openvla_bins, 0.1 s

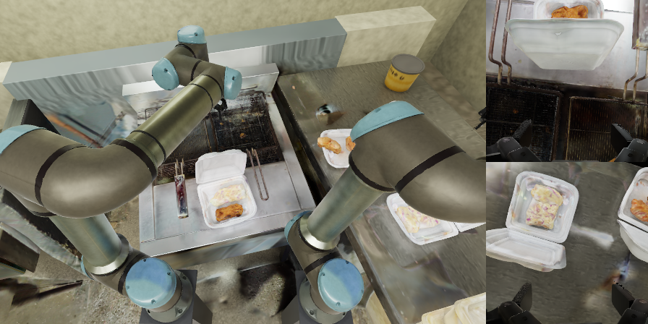R 733 -68 823, -1 50 87, -51 -75 42, 88. L -127 -144 989, 4 65 76, -96 25 -16, 87. Camera 982, -1 -57 -82

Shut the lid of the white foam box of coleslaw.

149 145 135 123 133 141 255 128 128 128 128 128 128 255
